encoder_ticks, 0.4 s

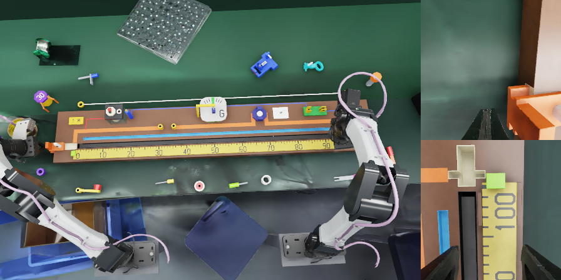R joints -13 111 77 -52 19 77, 348 -445 74, 0 -34 -94, -100 1 -1, 48. L joints 46 145 125 -71 21 44, 378 614 39, 25 -26 -93, 0 -96 27, 0. Camera 81 24 1084, 27 -1 -96, -5 -100 0
1901,3307,2924,1461,2269,2924,48,2570,3693,3466,1239,2287,2550,0

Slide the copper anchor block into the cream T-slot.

1901,3307,2924,1461,2269,2924,48,2546,3620,3342,1307,2286,2527,0
